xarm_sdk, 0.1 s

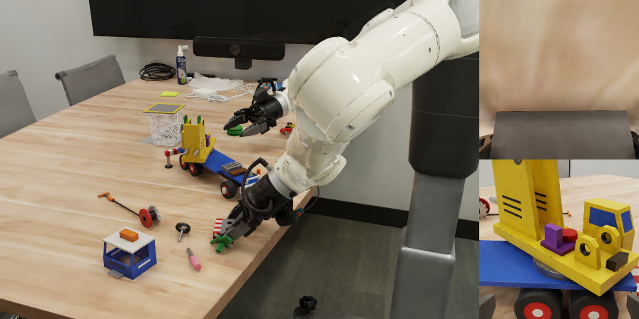R 517 -149 88, 49 83 -25, 86 -51 1, 69. L 389 246 15, 67 21 -71, -29 96 1, 62. Camera 47 1043 529, 33 -86 -38, -93 -36 -1
right.set_servo_cartesian([517.3, -148.7, 87.6, 178.7, -75.3, 60.6])
right.set_gripper_position(652)
left.set_servo_cartesian([388.8, 246.3, 14.8, 179.2, 44.9, -163.9])
left.set_gripper_position(586)

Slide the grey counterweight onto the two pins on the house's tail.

right.set_servo_cartesian([516.2, -142.8, 87.9, 178.5, -75.2, 60.8])
right.set_gripper_position(662)
left.set_servo_cartesian([388.6, 244.9, 24.7, 180.5, 44.3, -162.6])
left.set_gripper_position(471)
